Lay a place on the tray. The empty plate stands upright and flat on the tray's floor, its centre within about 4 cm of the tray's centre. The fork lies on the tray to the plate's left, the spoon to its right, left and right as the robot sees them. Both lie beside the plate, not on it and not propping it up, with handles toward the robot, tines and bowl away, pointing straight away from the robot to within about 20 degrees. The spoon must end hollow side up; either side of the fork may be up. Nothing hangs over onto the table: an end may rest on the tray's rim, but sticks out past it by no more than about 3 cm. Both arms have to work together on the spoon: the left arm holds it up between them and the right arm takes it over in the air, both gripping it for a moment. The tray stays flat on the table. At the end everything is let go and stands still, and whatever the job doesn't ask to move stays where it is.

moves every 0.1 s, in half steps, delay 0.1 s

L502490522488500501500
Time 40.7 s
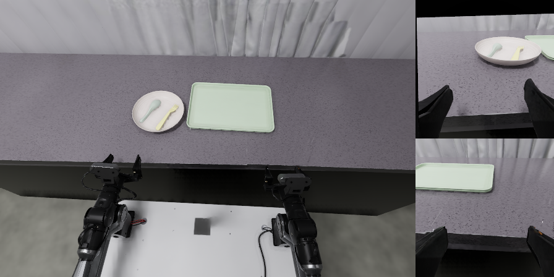C559 R565689334497531595600503502100 L424689345507524597600503492100

L503482545474500503500
L506454579459500502500
L510422607455500503500
L513416627453508504492
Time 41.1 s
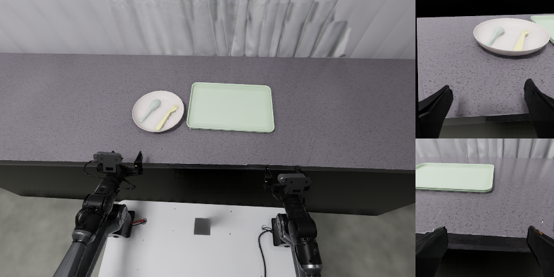C559 R565689334497531595600503502100 L425685356506549587600504491098

L518430630450514505492
L529446633452530506463
L536452637456538505467
L537472625466542505464
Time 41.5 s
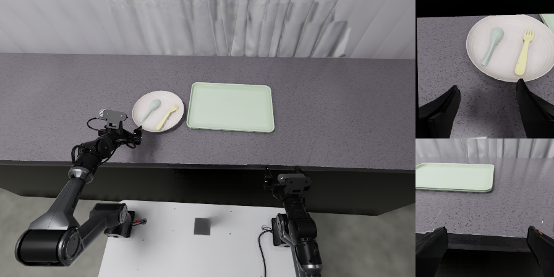C559 R565689334497531595600503502100 L428680376512572568597505477063

L538482614472540503480
L534492590480532501491
L531494570485524498500
L527492549491518496500
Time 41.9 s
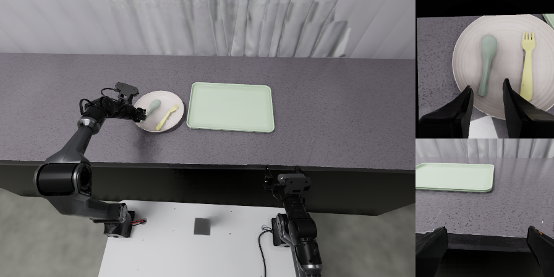C559 R565689334497531595600503502100 L431685396520583551591503458043

L526488537495514495500
L525480524498512494500
L524472519500510494500
L522462507502508491500
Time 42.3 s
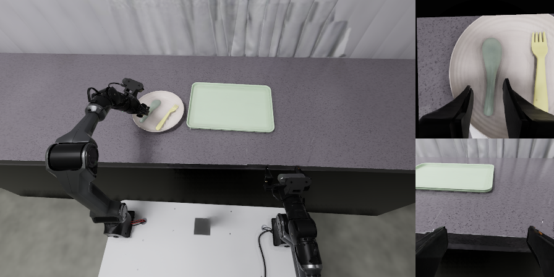C559 R565689334497531595600503502100 L431690401521586547589503455043

L522454496504504491500
L522450490506504490500
L520448491506502490500
L520448491506502492500
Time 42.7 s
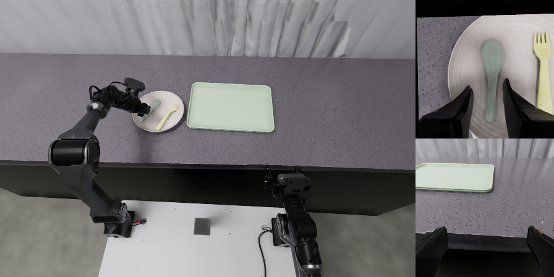C559 R565689334497531595600503502100 L432691402522586546589502454043

L520448489506502492500
L516454492506502492500
L513466495505502495500
L507484496
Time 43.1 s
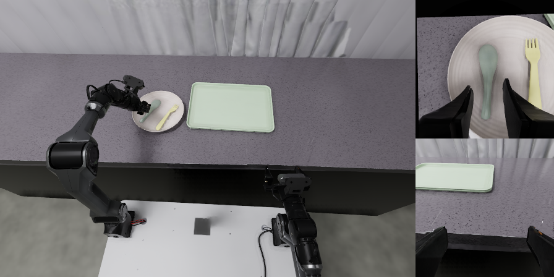C559 R565689334497531595600503502100 L434685401525584548588500453043

L503494497
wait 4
L502518508
L504534515500502500500
L504556524500504500500
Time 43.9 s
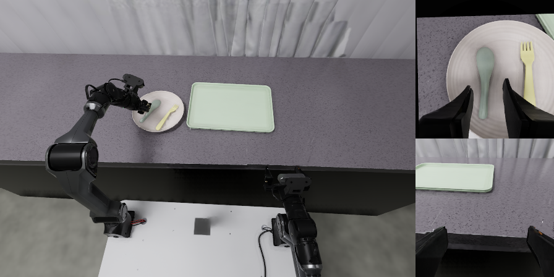C559 R565689334497531595600503502100 L435686402526584548588500452043

L503576528
L502580522
L500572516501502502500
L498554509
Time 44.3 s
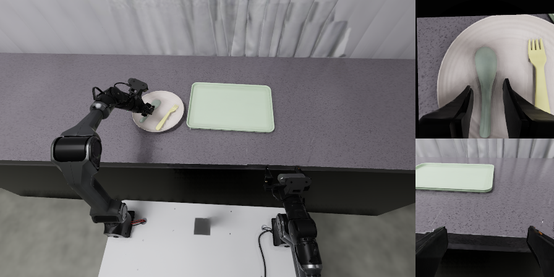C559 R565689334497531595600503502100 L436695405527584547587500450043

L497542505
L497528503
L496520501
L498514499
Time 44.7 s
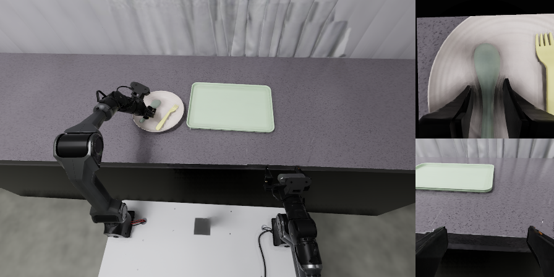C559 R565689334497531595600503502100 L436699406528583548586500450043

L497514497
L497514497496498501460
L498512499498498501460
L498508499498498501473
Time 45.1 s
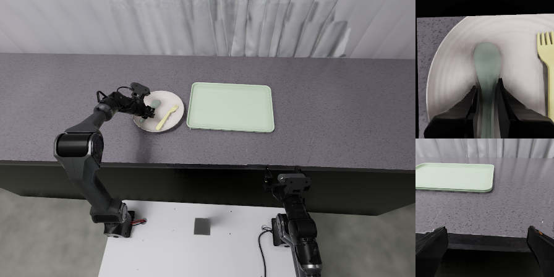C559 R565689334497531595600503502100 L436700406528583548586500450019

L496506499498500501483
L497506497498500501483
L497506497498500501483
L497506497
L498506499
L499506498
L499504498
L499504498
L499504498
L499504498
L499504498
L499504498
L501504498
L501504498
L499504498
hold
R500490525485500500500 L499486498
R499480550471500499500 L501468498
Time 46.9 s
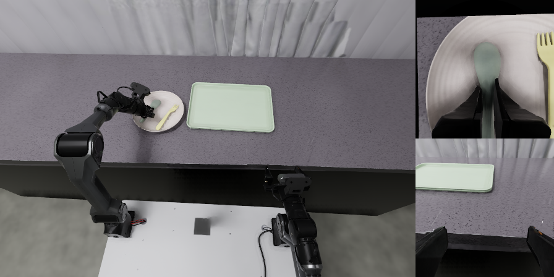C559 R565691334498535594600503502100 L436700406527583548587501450019

R498454585456500499500 L503442497
R495424615451500501500 L505416497502500499490
R485424618452502513500 L520392499511500493490
R476436606455506524500 L534374503522498488490
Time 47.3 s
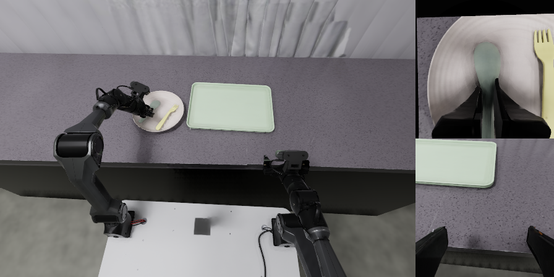C559 R564684349497561580600504501100 L436695404527586544587498450019

R456452578464510545500 L559376505525494477490
R442458556472516559500 L578386506524488467490
R427458546479518570500 L591400509514480451490
R420448544482520573500 L596412510503472441490
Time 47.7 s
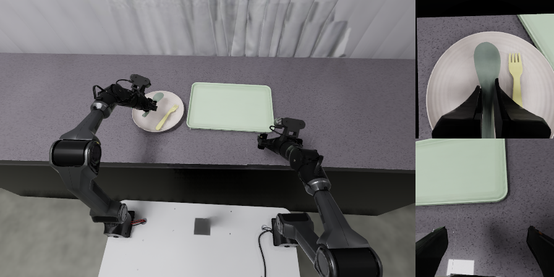C559 R555679361482573566593534488100 L448683404537578550589486456018

R412440542482518575500 L594420511493468436490
R407436541481516575500 L594418511489468435490
R403428540481512575475 L594416511485468434490
R401422539479508578475 L593416509482470432490
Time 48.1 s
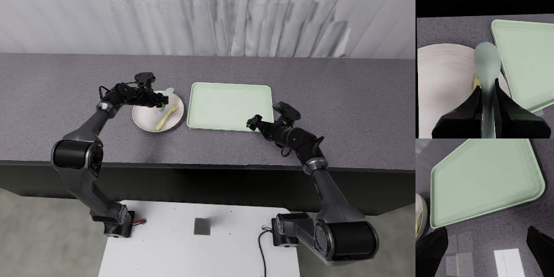C559 R542673370462569561571564472082 L462678404551570550586454477018

R398414535479506578460 L592416505478472433490
R395406532480502580472 L591414501476474432490
R394396530478500580483 L591410499474476432490
R393386526478496582495 L592408495472478433490
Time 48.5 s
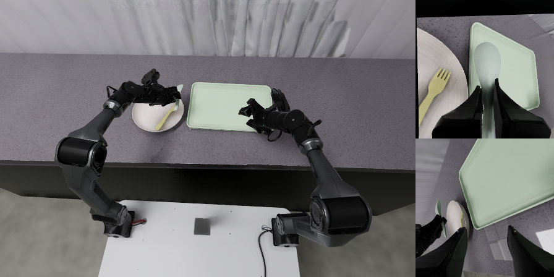C559 R528664379441558557539582457047 L475672404564561547568427502018

R396378521478492582500 L589406491470480433490
R399370516481488584500 L588404487468482434490
R413374506484486574500 L583402484466484432490
R422378496490484565500 L582400483464486433490
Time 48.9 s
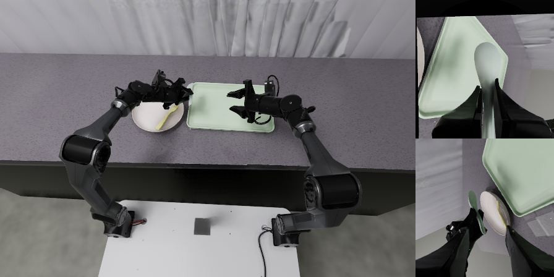C559 R516654388426540554505583445045 L488666402575550544541413528018

R443398480497484544500 L578398482462488435490
R458414468504482530500 L577396478460490436490
R469426463508482521500 L566400476466492443490
R473428460508482516500 L556406477472496449490
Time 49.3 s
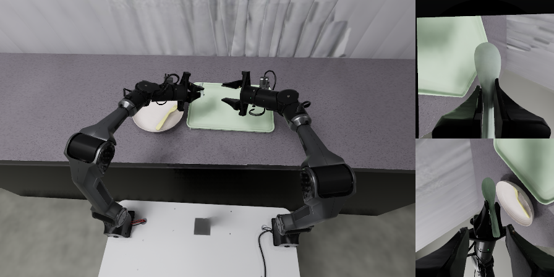C559 R514651390423535553497582442045 L497661401582540541517415550018

R473428460508482516500 L537416482486498464490
R473428460510482516500 L523426486498502476490
R477440460507484513500 L515432488506504482490
R483458467506486509500 L513434486507504486490
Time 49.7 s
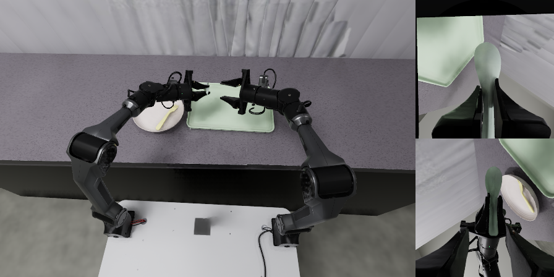C559 R512645387420530551495583444045 L500659401583536541507418557018

R488478478503490505500 L513434486509504485490
R495492489 L513434486509504485490
L510442485507506488490
L507456486506506492490
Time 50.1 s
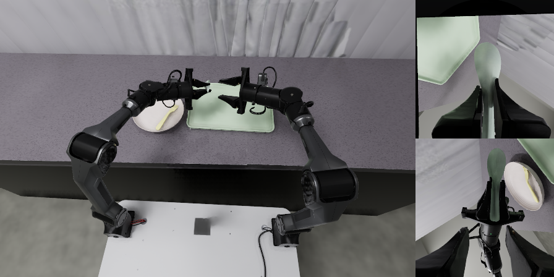C559 R510642385417527548496583445045 L501654401585532542503417556018

L505474488503504497490
L502490493
hold
hold
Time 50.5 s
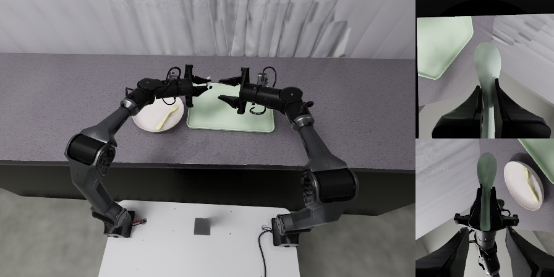C559 R510642385417527548496584445045 L502650399586530541503416555018

hold
hold
hold
R487504507
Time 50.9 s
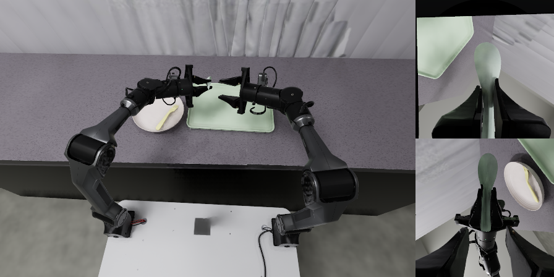C559 R510642385417527548496584445045 L502651399586530541503416555018

R477506516498500501500
R462512527
R451518536496500499500
R452520537
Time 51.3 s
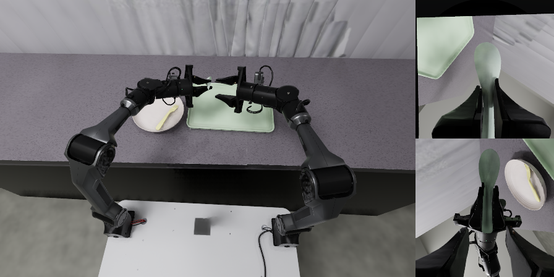C559 R505643387416527547497584445045 L502651399586530541503416555018

R455518534
R465514526
R474510519
R485504512
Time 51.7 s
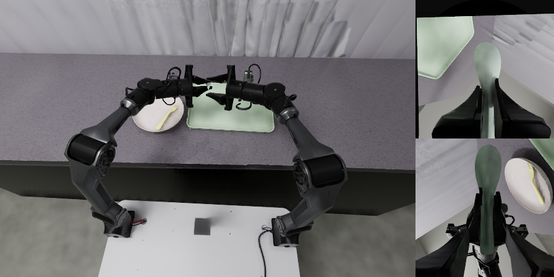C559 R499646391416528546497583444045 L502651399586530541503416555018

R492500508
R497500505
R497500505
R497500503500502500460
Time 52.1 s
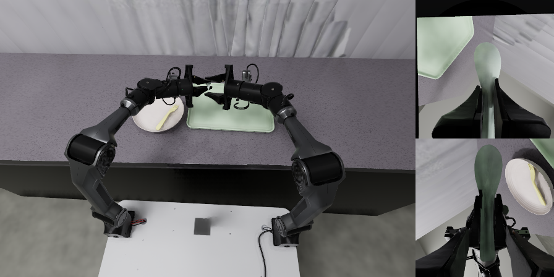C559 R499646391416528546497583444038 L502651399586530541503416555018

R497500503500502500460
R499500502500502500470
R499500502500502500486
R499500502500502500486
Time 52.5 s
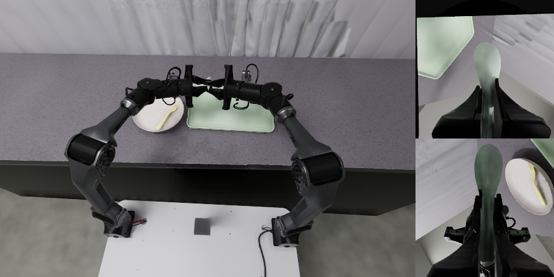C559 R498646392416528547496583444015 L502651399586530541503416555018

R501500502498502501486
hold
hold
hold
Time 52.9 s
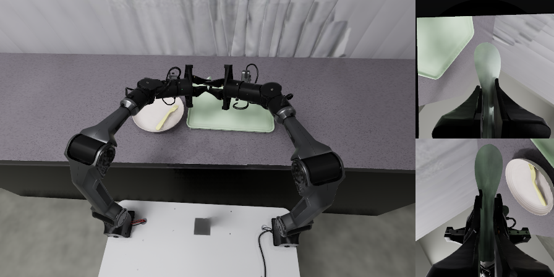C559 R498646392416528547496583444014 L502651399586530541503416555018

hold
L500500500502500499527
L500500500502500499527
L500500500502500499520
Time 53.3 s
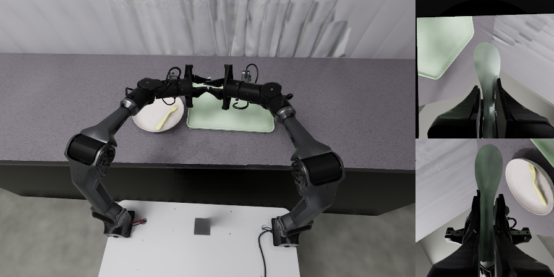C559 R498646392417528548495582442014 L502651399586530541503416554041

hold
hold
hold
hold
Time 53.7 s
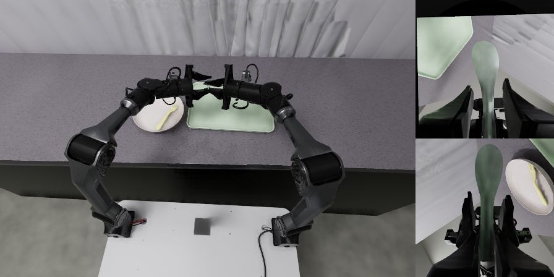C559 R498646392417528548495582443014 L502650399586529541503416554043

R519506493504500493490 L477500492501500502500
R538512488505500486490 L456496481502500506500
R557542489508498469490 L437504479510504516500
R568566492510496452490 L425514482522506527500
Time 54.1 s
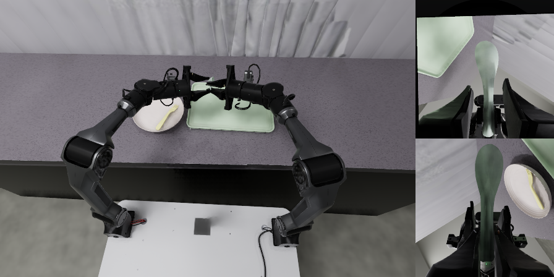C559 R503648392419532549500584445014 L497649397586530541505415552043

R572592500513496439490 L430540492532510541500
R576604505515494430490 L438558500538512550500
R581604510516494428490 L441570505541516555500
R589600516518494425490 L440572508542518557500
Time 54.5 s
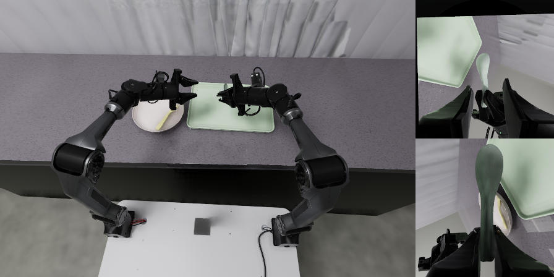C559 R514663391431555547534582453014 L487654395581541542529410533043

R599594522518492425490 L436572509542520559500
R604590524517492423490 L434570507540520560500
R608582525517490423490 L431570506539522560500
R610574527519488423490 L429570506539524560500
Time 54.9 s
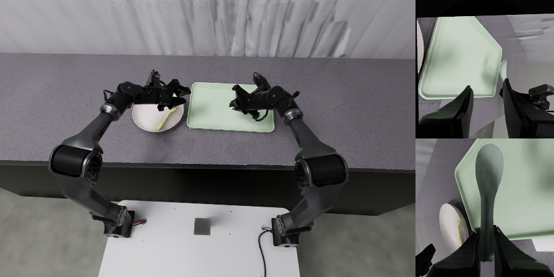C559 R530677393457576548570562465014 L477665394571556543561421502043

R613562528519484423490 L425568505536526559500
R613554530519482423490 L423568506535526561500
R610542531520480427490 L420566504533528562500
R605532530519480429490 L419564505531530562500
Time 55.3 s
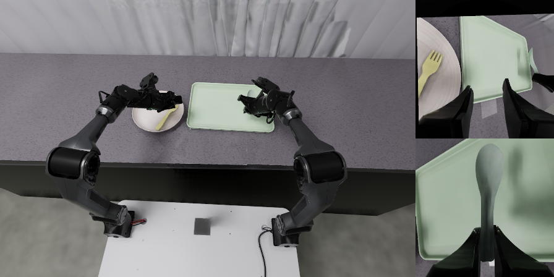C559 R543685395478584549590536477014 L468673393562566543578441479043

R593520529519480437490 L416562503528532561500
R582514528516480444490 L416560503528532561500
R567508526514482453490 L424554501522528552500
R556504525515486461490 L433546503518522545500
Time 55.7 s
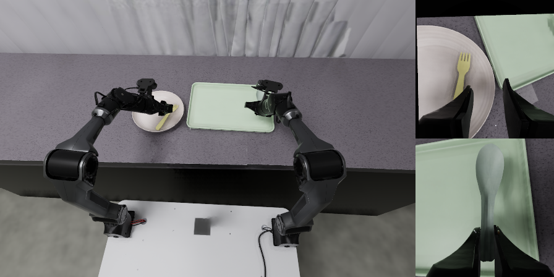C559 R554688397496586551599512489014 L457680391550576542584470454043

R539500521511490472490 L453532508512512530500
R527498518512494482490 L468524511507504519500
R519496518511496487490 L475518515505498511500
R519496516510498489490 L477516514502494508500
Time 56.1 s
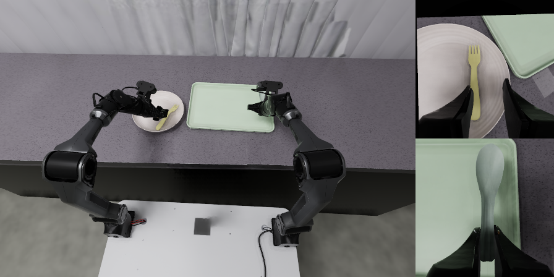C559 R557689398500585552600505492014 L454682390546579541582480447043

R517496516510498489490 L477516516502494508500
R517496516510498489490 L479516516502494506500
R514496513508498492490 L483514513502494506500
R510498508505498497490 L488512509
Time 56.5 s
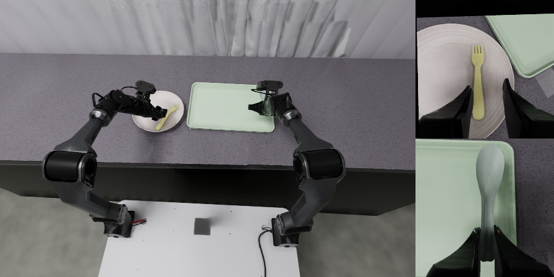C559 R559689399503584555600501494014 L452682391544579543583483447043

R505498503 L493510506
L497506503
hold
hold
